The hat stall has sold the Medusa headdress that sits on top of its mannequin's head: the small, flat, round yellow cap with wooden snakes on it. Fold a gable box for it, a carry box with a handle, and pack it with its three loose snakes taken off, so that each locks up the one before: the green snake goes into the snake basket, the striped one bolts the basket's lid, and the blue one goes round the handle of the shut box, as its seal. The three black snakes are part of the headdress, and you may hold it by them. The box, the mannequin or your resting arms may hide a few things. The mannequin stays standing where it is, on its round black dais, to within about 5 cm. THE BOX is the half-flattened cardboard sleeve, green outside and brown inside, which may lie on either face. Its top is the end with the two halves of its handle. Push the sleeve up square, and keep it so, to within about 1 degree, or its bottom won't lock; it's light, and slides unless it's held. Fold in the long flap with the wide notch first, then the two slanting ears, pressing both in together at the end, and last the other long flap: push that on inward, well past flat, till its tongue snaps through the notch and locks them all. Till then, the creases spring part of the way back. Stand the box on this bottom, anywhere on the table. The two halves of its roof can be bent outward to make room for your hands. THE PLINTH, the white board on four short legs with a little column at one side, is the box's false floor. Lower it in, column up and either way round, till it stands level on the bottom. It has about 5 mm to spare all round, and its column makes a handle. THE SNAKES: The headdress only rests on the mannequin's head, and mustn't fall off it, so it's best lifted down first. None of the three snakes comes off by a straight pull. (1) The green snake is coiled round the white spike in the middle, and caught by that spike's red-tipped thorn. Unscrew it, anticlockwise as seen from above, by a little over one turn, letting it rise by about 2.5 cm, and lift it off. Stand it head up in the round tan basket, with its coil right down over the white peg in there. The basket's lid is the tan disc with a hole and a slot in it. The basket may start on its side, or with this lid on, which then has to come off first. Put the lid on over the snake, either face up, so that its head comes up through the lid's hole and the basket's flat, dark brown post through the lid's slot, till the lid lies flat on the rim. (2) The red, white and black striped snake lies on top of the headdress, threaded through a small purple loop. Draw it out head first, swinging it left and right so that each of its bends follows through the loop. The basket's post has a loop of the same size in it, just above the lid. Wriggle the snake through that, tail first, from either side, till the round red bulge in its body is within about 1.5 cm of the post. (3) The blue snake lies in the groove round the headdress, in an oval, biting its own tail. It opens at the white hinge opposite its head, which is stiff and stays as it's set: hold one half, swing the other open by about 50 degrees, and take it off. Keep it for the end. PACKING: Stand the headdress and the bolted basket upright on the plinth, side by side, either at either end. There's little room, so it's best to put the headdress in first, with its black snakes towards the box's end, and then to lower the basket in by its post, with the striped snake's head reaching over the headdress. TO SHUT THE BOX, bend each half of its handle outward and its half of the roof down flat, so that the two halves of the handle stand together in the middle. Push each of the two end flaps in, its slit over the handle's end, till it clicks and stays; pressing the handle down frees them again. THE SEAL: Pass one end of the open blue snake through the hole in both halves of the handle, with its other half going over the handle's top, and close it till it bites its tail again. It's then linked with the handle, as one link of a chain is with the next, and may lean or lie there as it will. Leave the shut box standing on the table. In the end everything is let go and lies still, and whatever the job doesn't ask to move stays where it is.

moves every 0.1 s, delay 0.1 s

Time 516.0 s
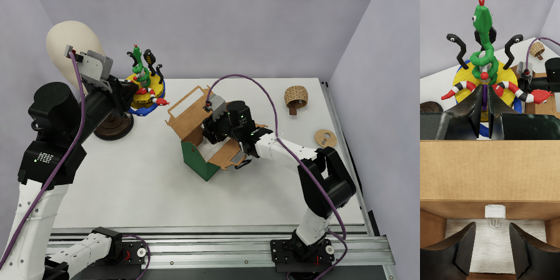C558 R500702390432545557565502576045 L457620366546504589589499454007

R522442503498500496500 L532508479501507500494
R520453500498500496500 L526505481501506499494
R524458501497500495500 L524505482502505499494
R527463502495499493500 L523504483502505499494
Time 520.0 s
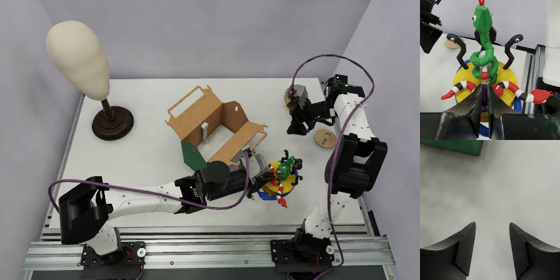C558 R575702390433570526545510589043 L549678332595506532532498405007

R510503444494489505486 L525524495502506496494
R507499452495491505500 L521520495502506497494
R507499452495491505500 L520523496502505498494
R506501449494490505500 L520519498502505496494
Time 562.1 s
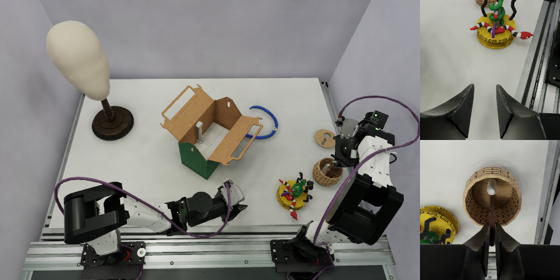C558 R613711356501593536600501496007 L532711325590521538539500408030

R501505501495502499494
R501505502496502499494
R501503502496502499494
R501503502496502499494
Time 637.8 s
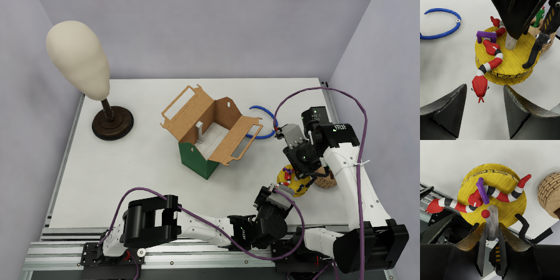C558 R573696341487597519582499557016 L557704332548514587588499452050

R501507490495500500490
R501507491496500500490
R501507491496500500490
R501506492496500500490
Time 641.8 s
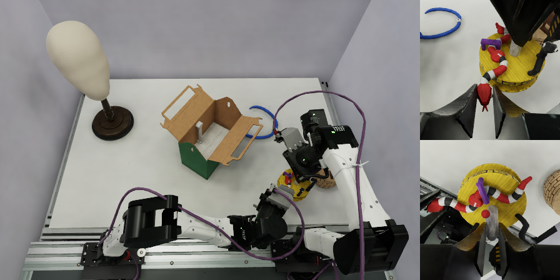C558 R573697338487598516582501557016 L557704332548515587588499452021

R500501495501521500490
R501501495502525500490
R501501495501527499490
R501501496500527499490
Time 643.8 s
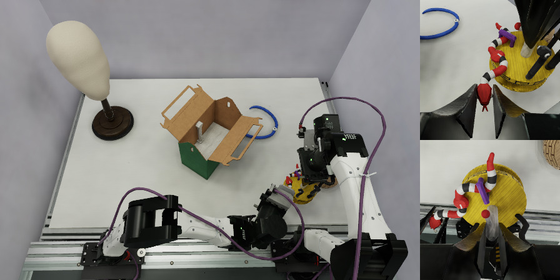C558 R578698335496598522600502509016 L557704331549514586587499451021

R505501501
R505501501
R505501501
R505501501
R505501501
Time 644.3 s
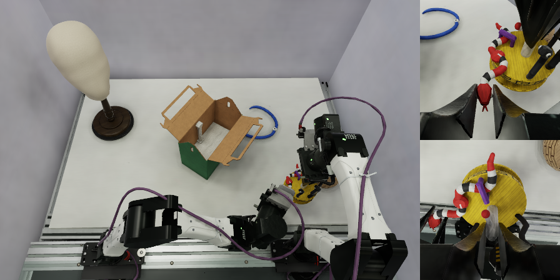C558 R578698335496598522599502510016 L557704331549514586587499451021

R504501501
R504501501
R503500501
R503499501
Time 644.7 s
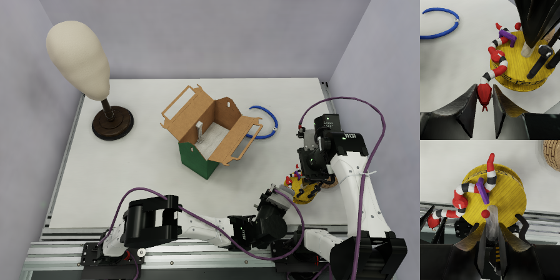C558 R578698335496598521599502510016 L557704331549515586587499451021

R503499501
R502499501
R502499501
R502499501
R502499501
R502499501
R502499501
R502499501
R502499501
R502499501
R502499501
R502499500
R501499500
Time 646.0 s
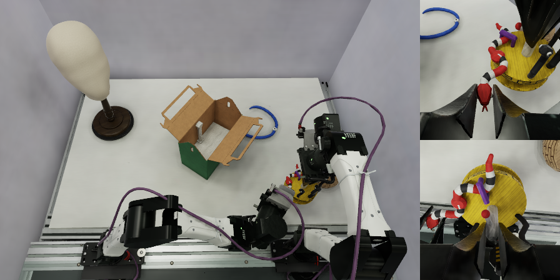C558 R579698335496598521599501511016 L557704331549515586587499451021

R501499500
hold
R504499500500499500490
R506500500499497501490
R506500500499497501490
R507499502499490501490
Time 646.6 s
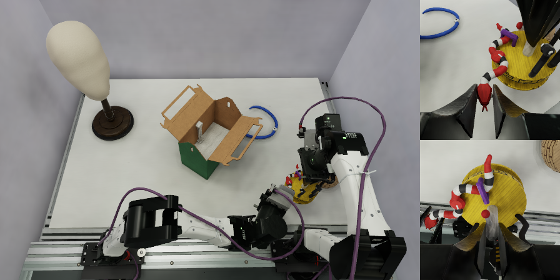C558 R580698335496598520599502511016 L557704331549515586587499451021

R507498504500484500490
R508498506500478500490
R508497507501475500490
R507497508502474500490
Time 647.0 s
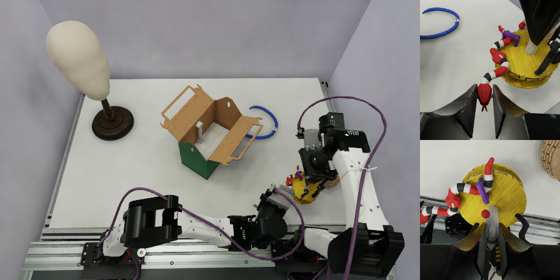C558 R581699336493598518597503523016 L557704331549515586587499451021

R507496509502473500490
R507496510502473500490
R506496510502472500490
R505496511503473500490
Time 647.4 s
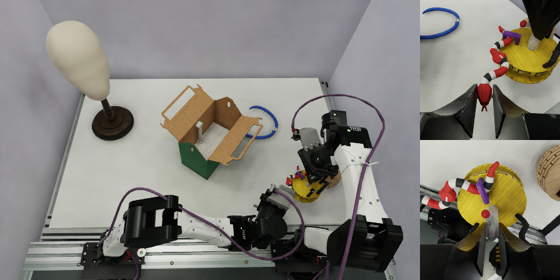C558 R584699338489598515589503546016 L557704331549515586587499451021

R503496512503473500490
R502496511503479501490
R502496511502480501490
R501496512503479501490
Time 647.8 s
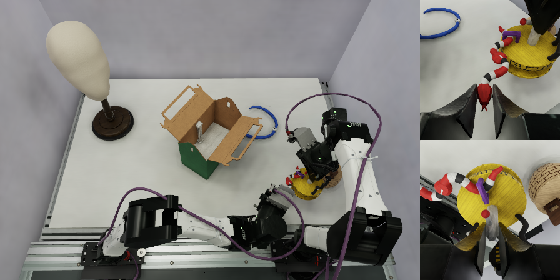C558 R585699340486598512576503564016 L557704331548515586587499451021

R501496510503483501490
R500496511503483501490
R499496512503483502490
R499496513503485502490
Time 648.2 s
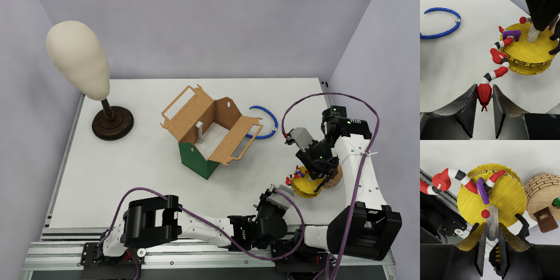C558 R585699342484598509565504576016 L557704331548515586587499452021

R498496514503484502490
R498495515504484502490
R498495515504486501490
R497495515504486501490
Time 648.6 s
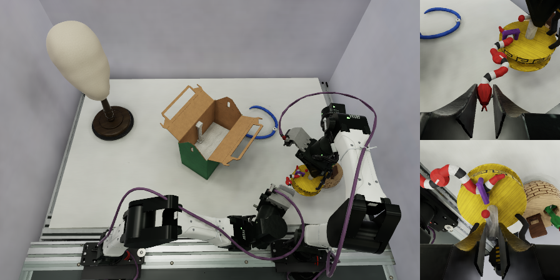C558 R586699344482598506554505584016 L557704331548515587587499452021

R496495515504487501490
R496495515504488502490
R496496517504491502490
R495495518505494502490
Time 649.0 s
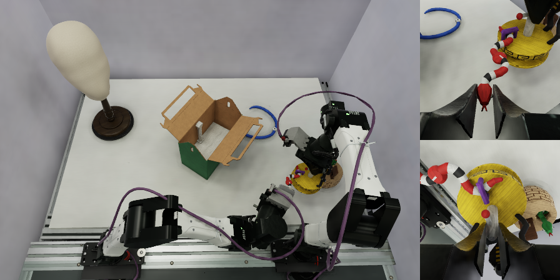C558 R586699346481598504546506588016 L557704332548514587588499452021

R495495517505496501490
R495495518505497501490
R496495519505497501490
R496496518505498502490
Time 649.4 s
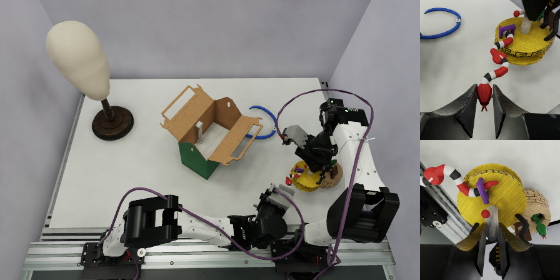C558 R586699348481598503544506590016 L557704332548514587588499452021

R498496517505499502490
R499496517505500502490
R500495517505500501490
R502495518506500501490
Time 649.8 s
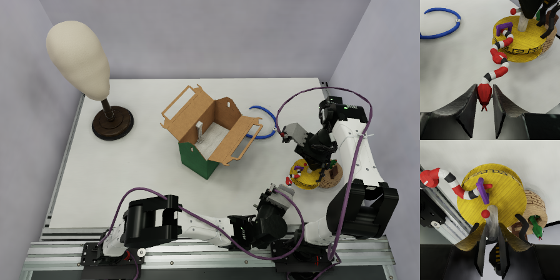C558 R586699350481598502544506590016 L557704332548514586587499451021

R503495518506501501490
R503496513504501502490
R501496510503501502490
R499497507503500503490
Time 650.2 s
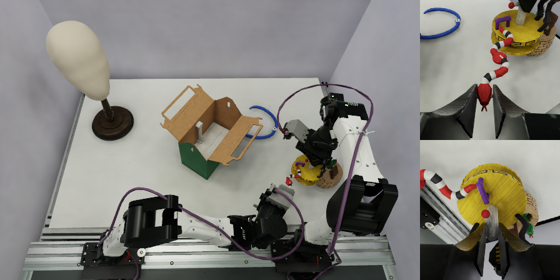C558 R588699353482598505545503589016 L557704332548515586587499451021

R497496506503499503490
R496496505503499503490
R496496505503499503490
R495496505503500503490
R495496505503499503490
R495496505503499503490
R495496505503499503490
R495496505503500503490
R496496505503500503490
R496496505503499503490
R495496504502499503490
R495497504502499503490
R495497503502500503490
R495498503502500503490
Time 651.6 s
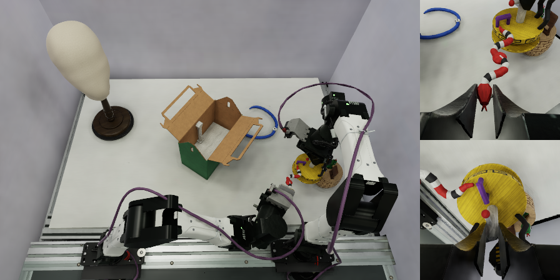C558 R588699354483598506545502589016 L557704332548515586587499451021

R495498503502500503490
R495498503502500503490
R495498502502500503490
R495498502502500503490
R495498502501500503490
R495498502501500503490
R495498502501500503490
R495498502501500503490
R495498502501500503490
R495498501501500503490
R496499501
R496499501
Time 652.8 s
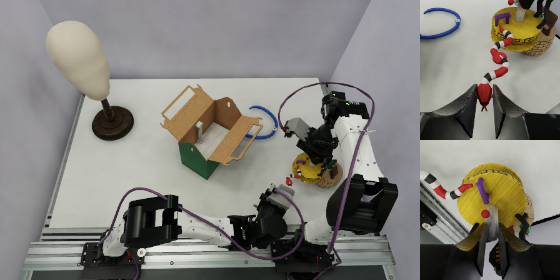C558 R588699355483598507545502589016 L557704332548514586587499451021

R500499503501508503490
R504499506501516503490
R507498509502523503490
R509498511502528502490
R507495514502530502490
R505491516502531503490
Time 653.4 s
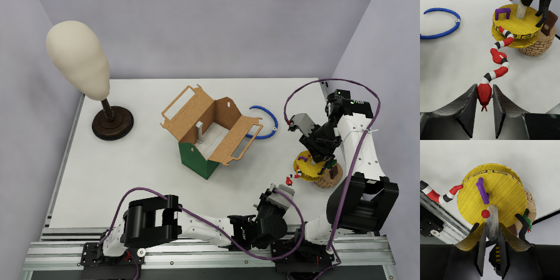C558 R590698357482598511560502580016 L557704332548514586587499451021

R501482522502531504490
R498476525502531505490
R493470526502530506490 L490502498501503501500
R488467523501528508490 L480504496502506501500
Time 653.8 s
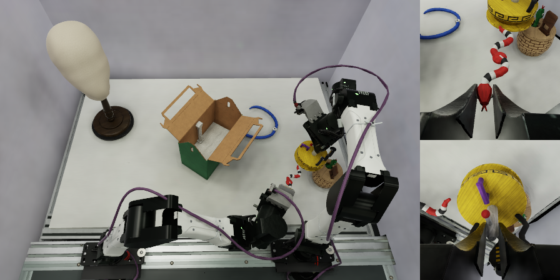C558 R591692364484597520579501561016 L557704332548514586587499451021

R485473516499523508490 L475505495502506501500
R481474516499522509490 L473500495503507500500
R476475517499520509490 L476492495503508497500
R475477517500519509490 L477492496503508496500
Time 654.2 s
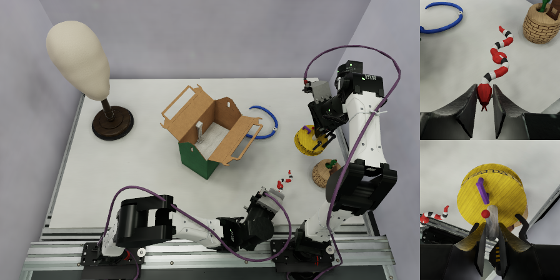C558 R590682372484595527591503541016 L549708330552516584585503447021

R471480521502517509490 L476494496504508497500
R467484521504516509490 L478494497504508497500
R463485525505516509490 L476496497504508498500
R470490520505512508490 L482495499503506498500
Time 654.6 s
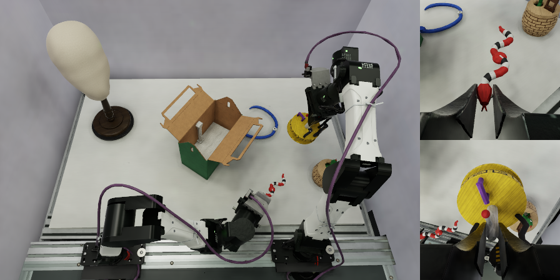C558 R583676379483593533596508528016 L542709328558514580580503441021

R469490526507512507490 L483494500503506497500
R469491529509512507490 L482494500503506497500
R463488536512512507490 L476499499503507498500
R469490533512509505490 L480498500503505499500
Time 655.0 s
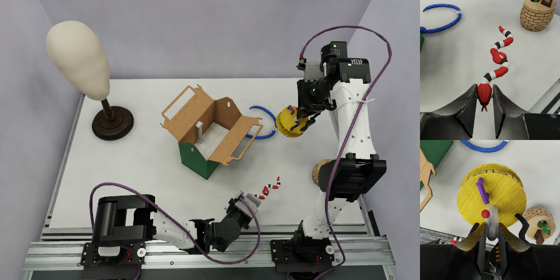C558 R574674384480591537597514519016 L536709327563513576577504436021

R471488535513511504490 L481496499503505498500
R472487538514512504490 L481496499503506498500
R468485543515513504490 L475499498503507498500
R472487538514511504490 L480498500503506498500
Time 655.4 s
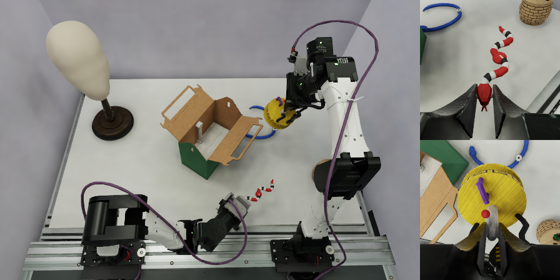C558 R564672390479587545598517513016 L530710326567512573573505432021

R471485538514511504490 L481497499503506498500
R472484539515513505490 L481496498503506498500
R467482544517514505490 L476499497504507498500
R471484539515511505490 L480498499503506498500
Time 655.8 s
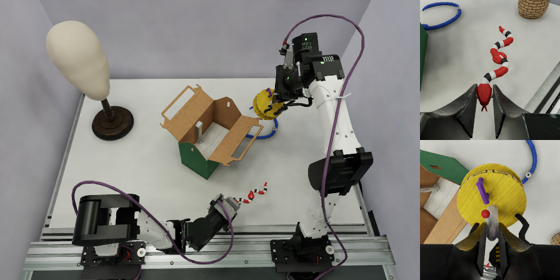C558 R556671397480583553598519507016 L524711325571511569569505428021

R470482538516512505490 L489496500503504498500
R470479539516514506490 L496495501502503498500
R466477542518515507490 L498495501502502498500
R470478536516512506490 L497497501
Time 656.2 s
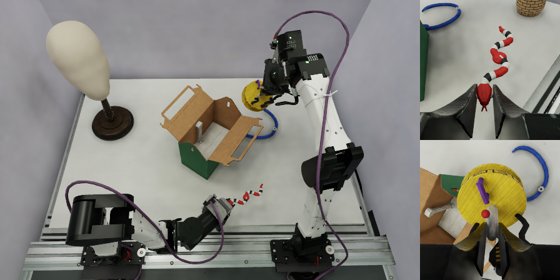C558 R546669405481578560597523501016 L521711325574510567567506426021

R468480521512514508490 L497498502
R468480507507517509490 L496499502
R467478500506518510490 L496499502
R466480489502518511490 L496499502
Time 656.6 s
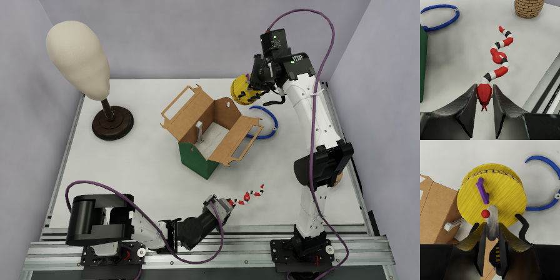C558 R536667408482574565596528494016 L521711324574509566566505425021

R470487478497518511490 L496499502
R477492474494518511490 L496499502
R478494470493519510490 L496499502
R477494468493519510490 L496499502
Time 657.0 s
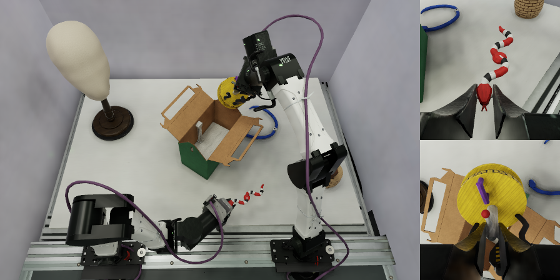C558 R525665401483576562591536481016 L521711324574509566566505425021

R477491468494518510490 L496499502
R475491468494518510490 L496499502
R475492469494519510490 L497499502
R475495471494519509490 L499498501
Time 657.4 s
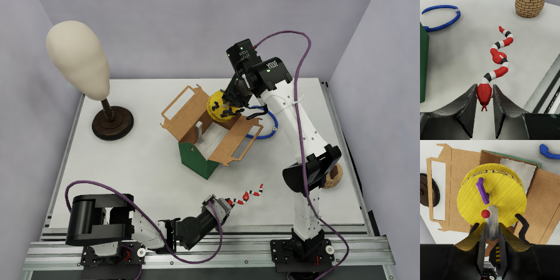C558 R516668390484583554585539465016 L520711325574509566566506425021

R473501472494519508490
R472507473493519507490
R473510476493518506490
R480510484495516503490
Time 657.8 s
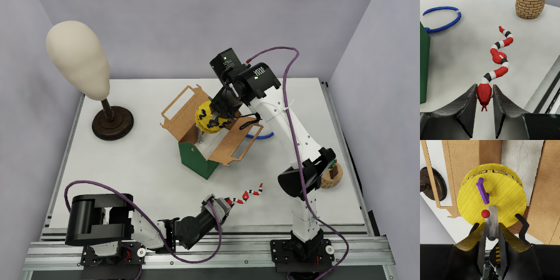C558 R507668379484586548577541451016 L520710325574508566566506425021

R486515489495513500490
R490519494495511498490
R491517495497509497490
R492514495498507497490
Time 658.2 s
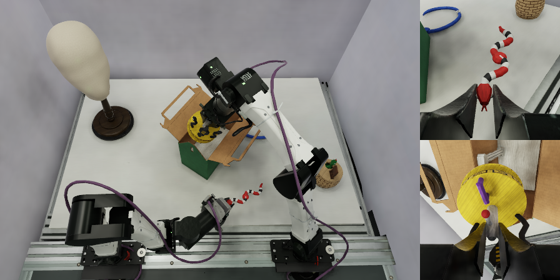C558 R501672374486590541571538441016 L520710325574508566566506425021

R493512495499505497490
R495511497500505497490
R496511499500505496490
R496512498500504496490
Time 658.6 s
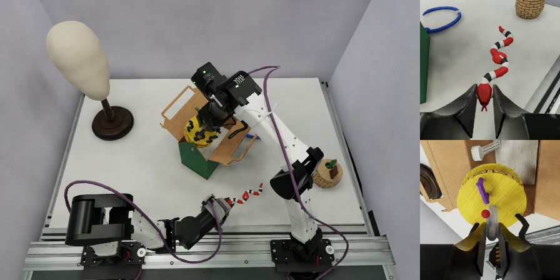C558 R498674371487591539569536438016 L520710325574508566566506425021

R496514498499504495490
R496512498500503496490
R498508499501503496490
R499505500502503497490
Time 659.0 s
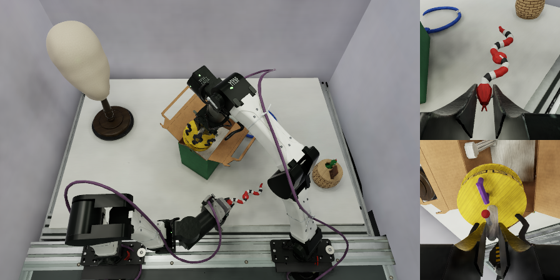C558 R497677370489593536569533435016 L520710325574508566566506425021

R500504501502502497490
R500504501502502497490
R500504501502502497490
R500504501502502497490
R500504501502502497490
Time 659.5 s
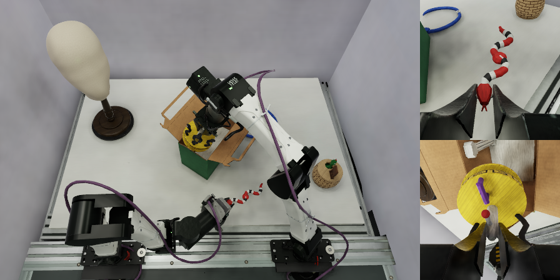C558 R497678370489593536568533435016 L520710325574508566566506425021

R500504501502501497490
R500504501502501497490
R500504501502501497490
R500504501502501497490
R500504501502501497490
R500504501502501497490
R500504502502501498490
R501504502
